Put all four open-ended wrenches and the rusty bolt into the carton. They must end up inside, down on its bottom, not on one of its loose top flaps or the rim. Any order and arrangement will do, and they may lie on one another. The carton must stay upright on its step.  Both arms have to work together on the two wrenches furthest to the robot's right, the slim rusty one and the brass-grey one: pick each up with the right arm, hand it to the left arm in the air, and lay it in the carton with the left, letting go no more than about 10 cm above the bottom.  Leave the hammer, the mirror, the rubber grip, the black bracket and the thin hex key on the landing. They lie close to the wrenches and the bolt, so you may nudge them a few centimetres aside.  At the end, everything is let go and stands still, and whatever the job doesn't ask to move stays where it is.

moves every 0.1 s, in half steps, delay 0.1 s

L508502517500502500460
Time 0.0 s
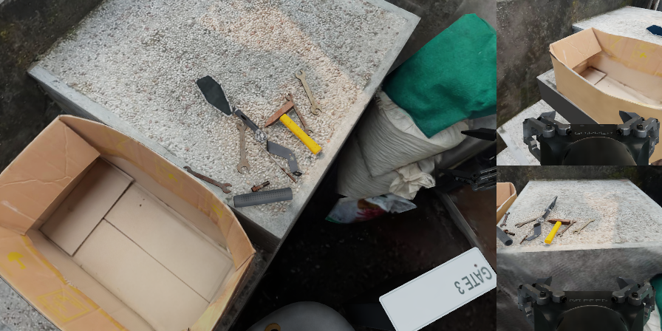C568 R601666324434558548560501580102e672630201 L404665203487558580599499516102e482632086

L515506533500506500460
L533508563501510498460e460464501
L539512582502512496467e446454504
L553520599499518497479
L557520610499518497489
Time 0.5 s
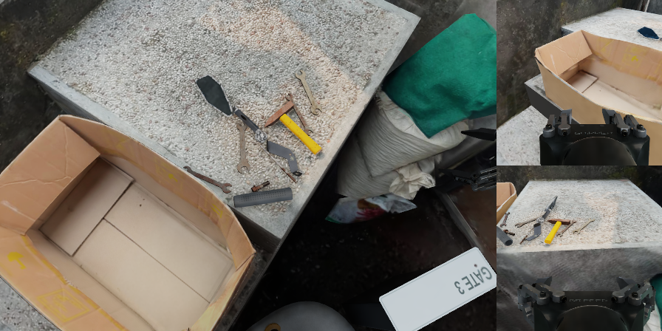C568 R601666324434558548560501580102e672630201 L410667217493558582599498510047e473627087

L563518617502518496500e397470536
L561518616502518496500e391458547
L564522611497518497500
L564518611497516497500
L568514611496514498500
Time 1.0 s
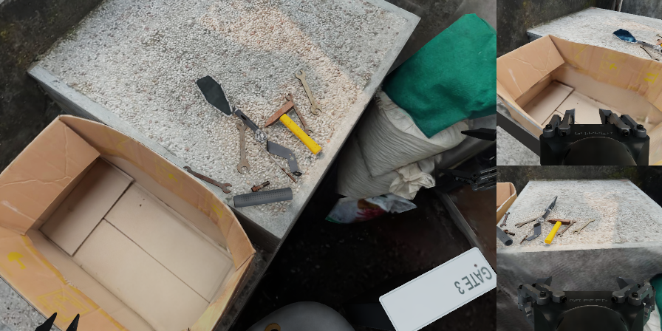C568 R601666324434558548560501580102e672630201 L425672247507557582600495495040e446621100

L570512607494512499500e396468597
L578510604493508501500e401466611
L579508602493506501500
L585506598488504501500
L584504596488500503500
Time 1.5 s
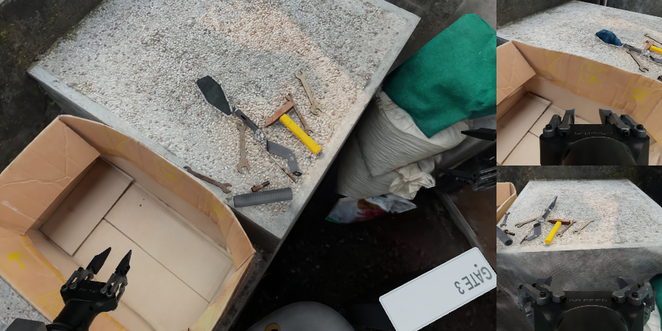C568 R601666324434558548560501580102e672630201 L444674275513562577599493489040e421614128

L586498595487498505500
L587496593485494504500
L588492591484492506500
L587490588486492507500e509434691
L586486590486492507500e536426686
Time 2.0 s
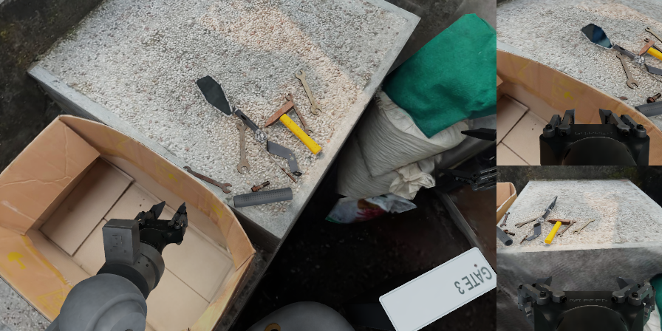C568 R601666324434558548560501580102e672630201 L468675298508574567600494495040e411605174

L581490588483490508500
L584494591482488505500
L584494596482490505500
L566506586482492505500e589470627
L548520573483494503500e582486599
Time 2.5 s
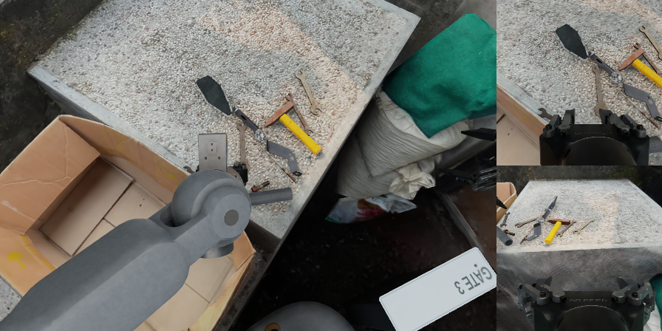C568 R601666324434558548560501580102e672630201 L492675319500585553600498503040e426592217

L526528554486494502500
L518530541487496500500
L508524526491498500500
L502516519496498500500
L499510506
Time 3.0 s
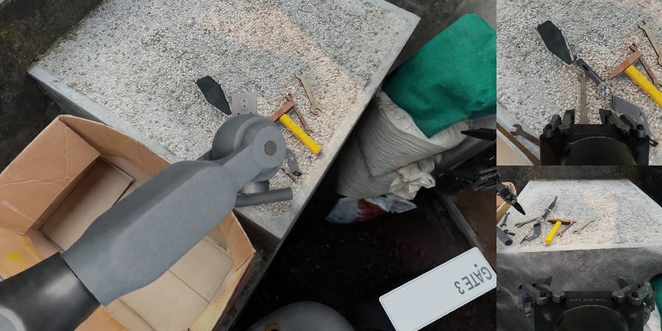C568 R601666324434558548560501580102e672630201 L499681330498590543600500505040e440592233

L501504503e500514504
Le499512502
hold
L497498501
hold
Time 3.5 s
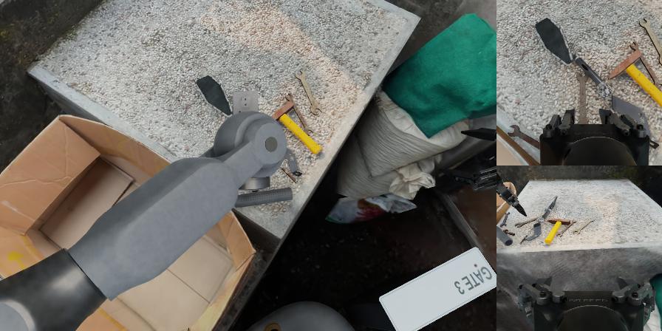C568 R601666324434558548560501580102e672630201 L500682330498591542600500505040e440594234

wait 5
L496516509500498500491
L492532518500498500491
L493540519498498499493
L494538517
L499528513
L501520507
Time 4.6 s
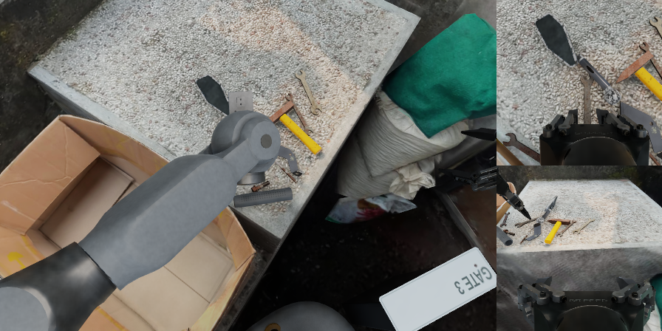C568 R601666324434558548560501580102e672630201 L498689334497591542600500507031e441598236

L503510503
L502504501
hold
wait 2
L502506501
L502510501
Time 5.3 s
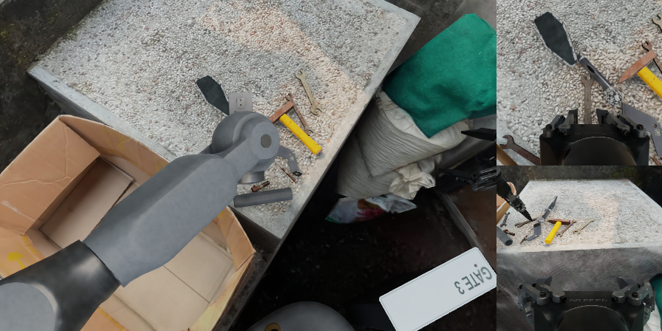C568 R601666324434558548560501580102e672630201 L498691335497591542600500507031e442599237

L500510500
L500510500
L500510500
L501510498
L501510498
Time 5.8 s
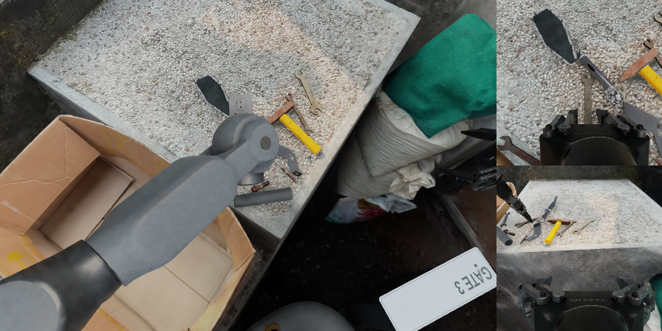C568 R601666324434558548560501580102e672630201 L498693335497591542600500507031e442600237

L501514498
L500500500
L500500500500500500500
hold
hold
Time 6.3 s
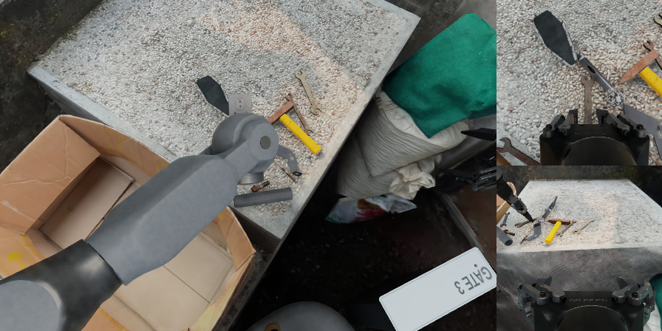C568 R601666324434558548560501580102e672630201 L498693336497590543600500507030e442600237

L501502498500500500470
L501502498500500500470
L501502498500500500481
L501502498500500500490
L501502498500500500490
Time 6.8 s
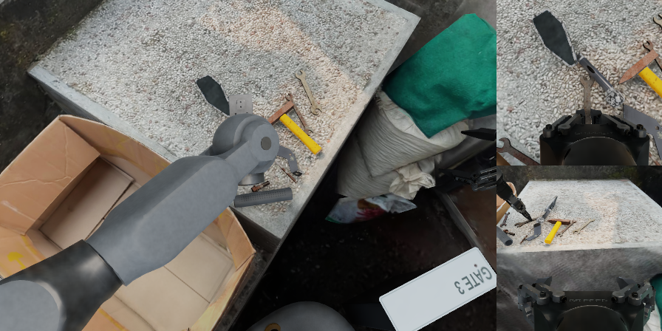C568 R601666324434558548560501580102e672630201 L498693336497590543600499507011e442600237

L499502497500500500490
hold
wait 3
L497500497497498501490
L494498493496498500490
L492496490494496499490
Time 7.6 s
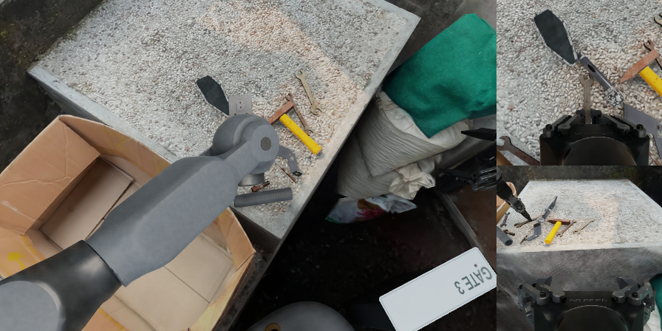C568 R601666324434558548560501580102e672630201 L498693335497591542600499508011e442600237

L490494489494494499490
L489484491496494500490
L490474493497494501490
L493452501e491496491
L498434504503502499490e488492488
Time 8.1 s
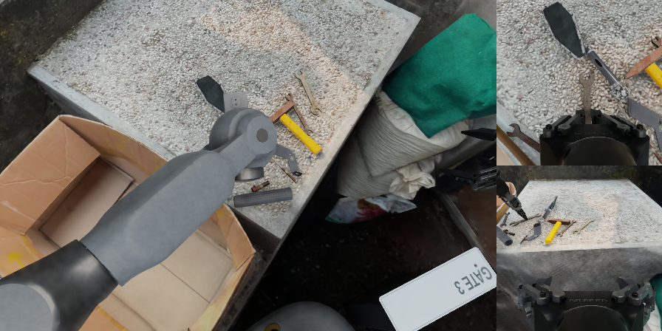C568 R601666324434558548560501580102e672630201 L496691332496593537599500512011e442598237

L484428491516510499490
L465424480530516503490
L447444443519514502490
L439460417507510499490
L425474410498502499490e444460397
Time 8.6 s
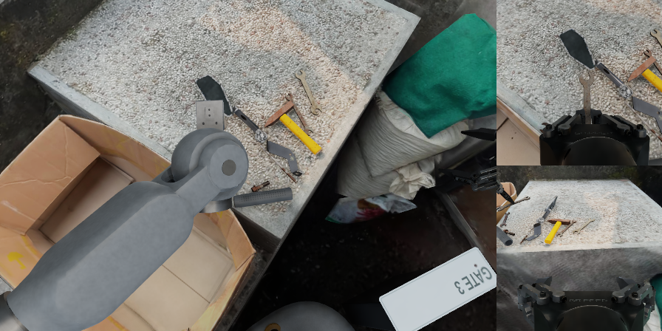C568 R601666324434558548560501580102e672630201 L485674324498587549600500505011e428595220

L425484408491498500490e461452403
L422498411490498502490
L417510411489498499490
L425534415489498499490e474490413
L429548424492496498490e485482423
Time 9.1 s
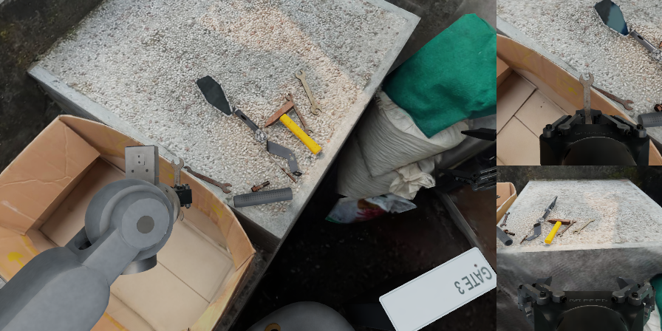C568 R601666324434558548560501580102e672630201 L463675301498591542600500506011e416590196

L442578434494498499490
L451596449495498502490
L474616461494500499490e493522497
L483620479e500514515
L484622486
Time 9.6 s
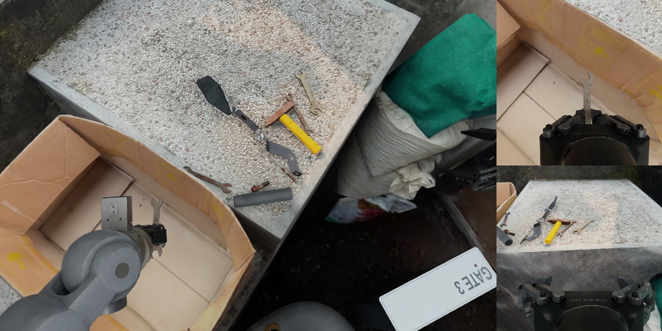C568 R601666324434558548560501580102e672630201 L451698288497592538600500507011e412594185

L485624489
L488624492
L488624492e507538547
L487608494e511530549
L485590495
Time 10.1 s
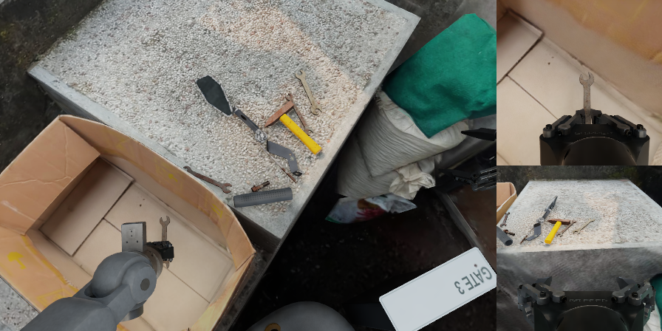C568 R601666324434558548560501580102e672630201 L449731284498593537600499507011e413604194

L487570500
L491556500499500502490
L491534505
L494520504e510496522
L495508506e507490519
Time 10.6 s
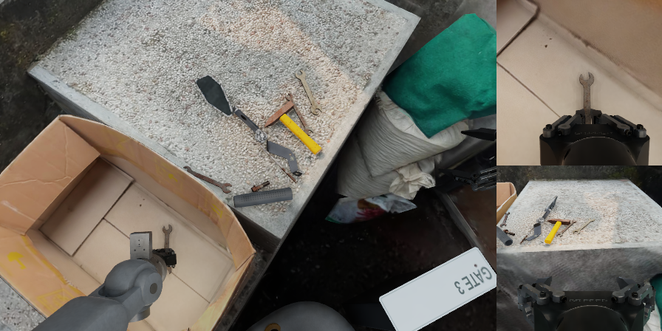C568 R601666324434558548560501580102e672630201 L447746283497593537600500507011e414611200

L495498506
L496494509
L498496508
L498496508
L498496508
L498496508
L499496506
L497496505
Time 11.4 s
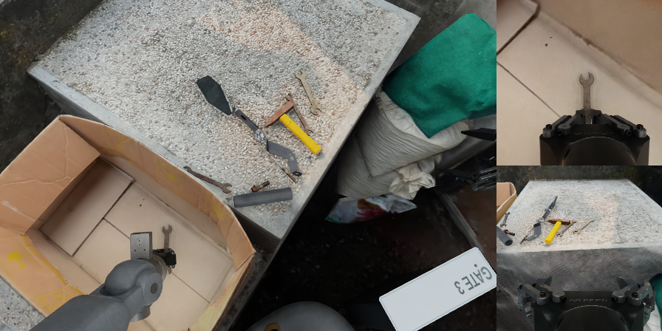C568 R601666324434558548560501580102e672630201 L447747283497593537600501507011e415610202

L498496504
L498498504
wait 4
L501498503500500500520
L502498501500500500520
L500498500500502500516
L500500500500502500505
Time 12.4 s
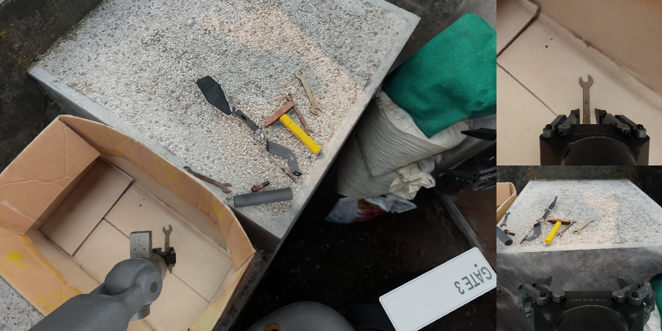C568 R601666324434558548560501580102e672630201 L447747284497593537600500507027e415610202

hold
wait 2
L501484498498508499500
L501466498496514498500
L500436504496526500500
L505420503496536500500
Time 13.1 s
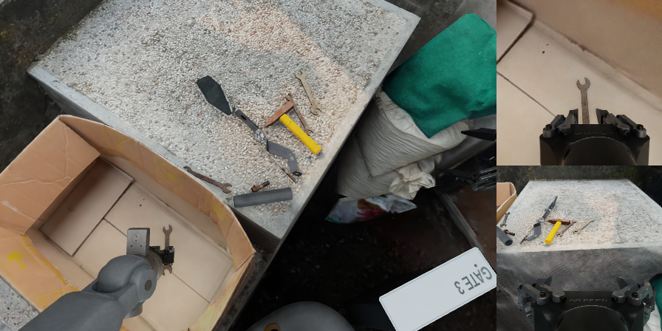C568 R601666324434558548560501580102e672630201 L447741284501594535600500498029e415605201

L506398507496544500500
L506388501493550501500e524396496
L504380506493550501500e535388505
L500382504494550504500
L500386509493550506500
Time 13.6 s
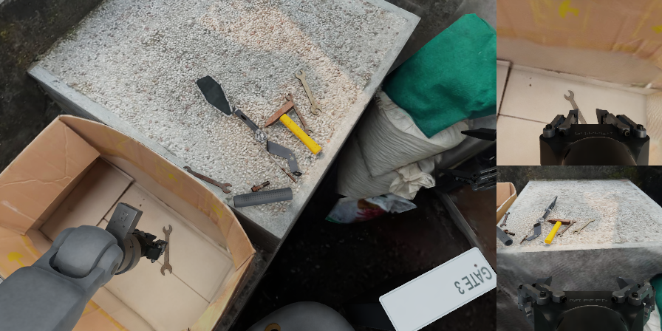C568 R601666324434558548560501580102e672630201 L450714284515595526589498454029e420583200

L508388512493552506500e561406526
L518392524494558508500e576410541
L521400527492560512500
L536416536495560511500
L545426547497562512500
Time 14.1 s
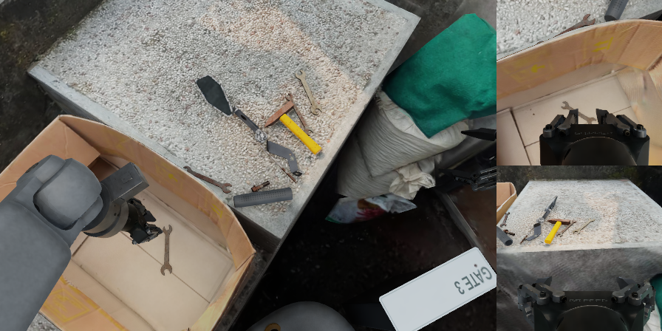C568 R601666324434558548560501580102e672630201 L456687288519598508553497415029e436563208

L560444552498562514500
L567456560500562515500
L578472560500562513500e548516564
L583484564502562514500e541530565
L579504558499554511500
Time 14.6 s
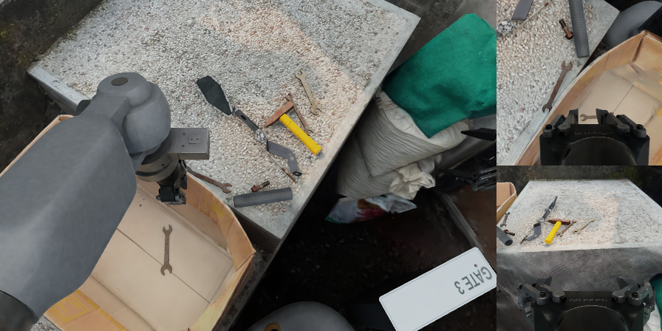C568 R601666324434558548560501580102e672630201 L472676301506600498496498400029e451561223

L566514552500546509500
L536526541499534506500e514546546
L523530531497524503500e498554539
L516528518496514498500
L509516513498508499500
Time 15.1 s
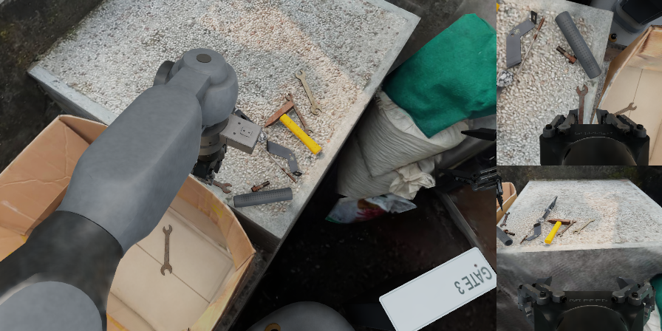C568 R601666324434558548560501580102e672630201 L484681311498600495463495407029e458570236

L504506506
L504504502e490512502
Le489510499
hold
hold
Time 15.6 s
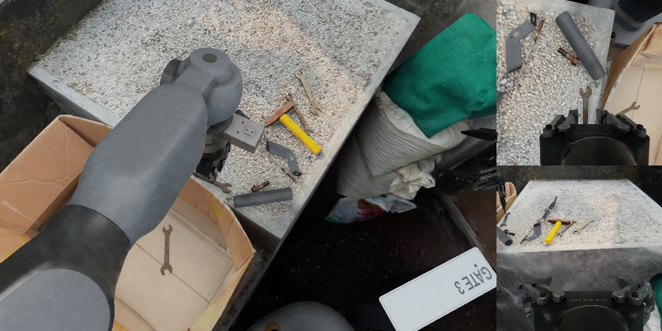C568 R601666324434558548560501580102e672630201 L485683312498600495460494408029e458573238

hold
hold
L498518499500502500490
L498538499502504501490
L499546497500504500493
L501544494e478542510
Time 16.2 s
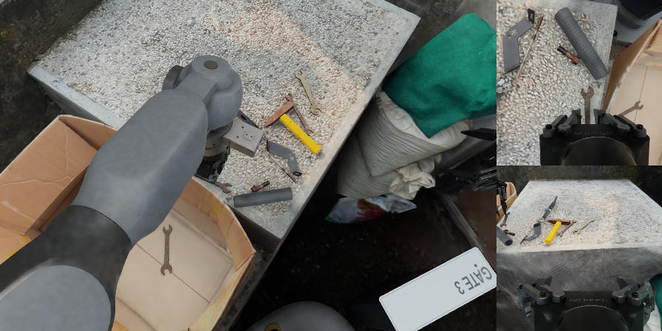C568 R601666324434558548560501580102e672630201 L485687312498600495459495409021e458575238

L499532497e475540506
L504520495
L503510497500500500480
L502504501500500500480
L502502501500500500489
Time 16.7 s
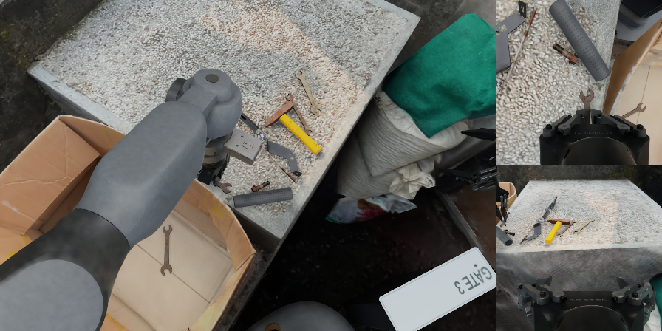C568 R601666324434558548560501580102e672630201 L484693312498600495459495409011e455581240

L500502500500500500492
L500502500500502500492
L502502501500502500492
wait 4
L502494501
L502486501500504500492
L502466501500506500492
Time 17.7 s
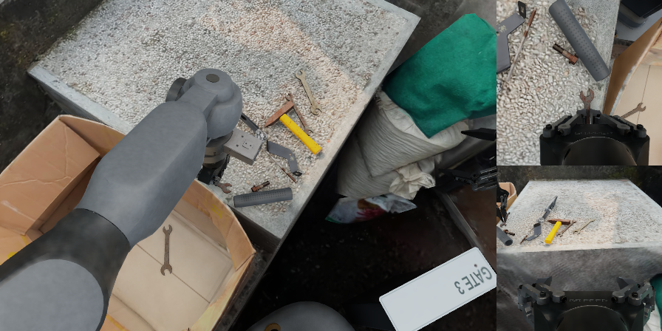C568 R601666324434558548560501580102e672630201 L484693312498600495458495410009e454581239

L503450503500508500492e493490490
L502434521508512497492e483486484
L499424535514514493492
L452434509511508494492
L406452479506502496492
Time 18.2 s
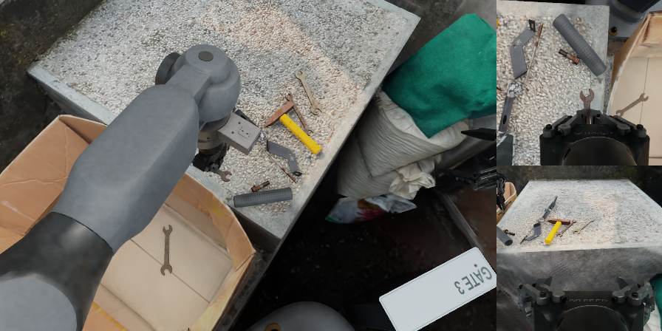C568 R601666324434558548560501580102e672630201 L485681315500600499449499414009e452577237

L381472456500496500492
L388484446497494501492
L391496441497492501492
L388504442497492503492
L396528443497492503492
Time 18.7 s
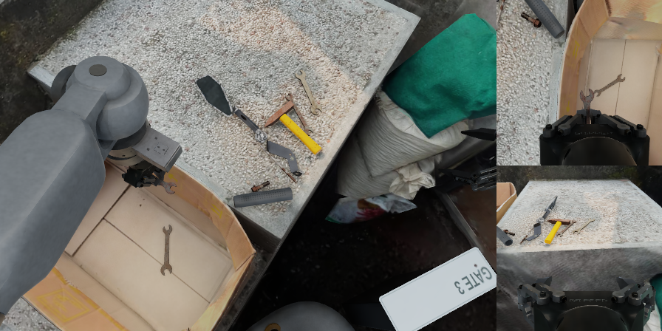C568 R601666324434558548560501580102e672630201 L455674304501600501452501412009e436574220

L401550448497492501492e467502456
L422582455498494499492e474516475
L437600464
L466618473498498499492
L480622482
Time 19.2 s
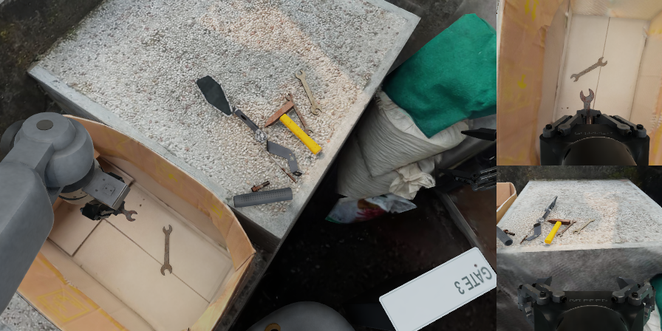C568 R601666324434558548560501580102e672630201 L433693294500600500457500410009e428580212

L490624489
L489624491
L493626492500498500492
L489624495
L491608496
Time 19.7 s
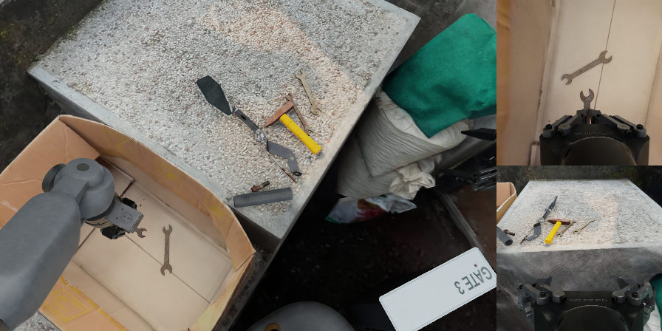C568 R601666324434558548560501580102e672630201 L431722291500600500457500410009e426594218

L490592498e501566516
L491570500e501552512
L496554500
L494532504
L493522501
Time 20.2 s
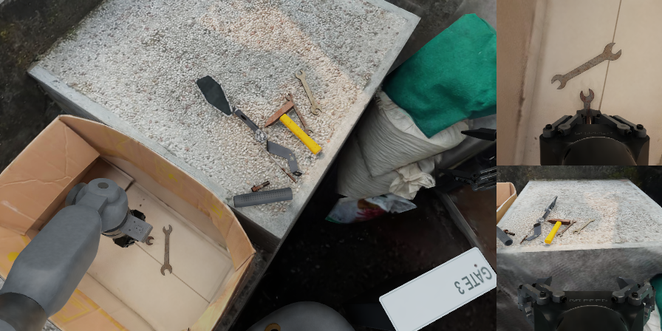C568 R601666324434558548560501580102e672630201 L430745290500600499457500409009e427609223

L495510502
hold
hold
hold
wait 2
L499498502500498500522
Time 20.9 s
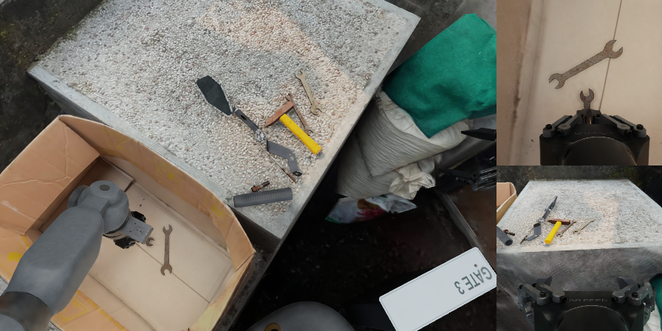C568 R601666324434558548560501580102e672630201 L429748290500600499458499409009e427611224

L499498502500498500522
L500498500500500500518
L500498500500500500506
hold
hold
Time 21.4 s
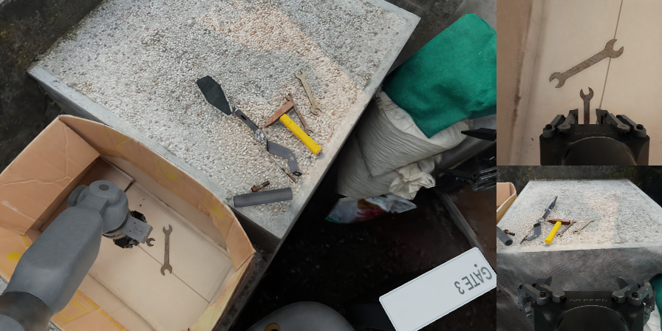C568 R601666324434558548560501580102e672630201 L429748290500600500458500409029e427611224

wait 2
L504482500500496500500
L507464499498494499500
L513434501497490497500
L514414502495486496500
L517392506496484494500
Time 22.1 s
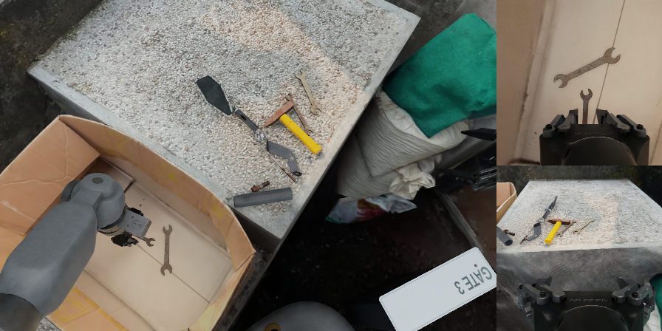C568 R601666324434558548560501580102e672630201 L431738290501600497464498407030e426605222

L521380503496482494500
L521374503496482494500
L522374504496482494500
L526378505494480493500
L533380509494478493500
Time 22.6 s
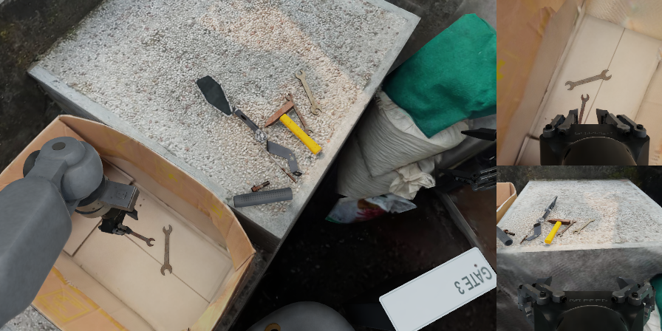C568 R601666324434558548560501580102e672630201 L435710290507600494479495402030e425591216

L545388516497476492500
L561394521498474490500
L581414526496472489500
L593428532494472489500e538460526
L603450534495472487500e542466533
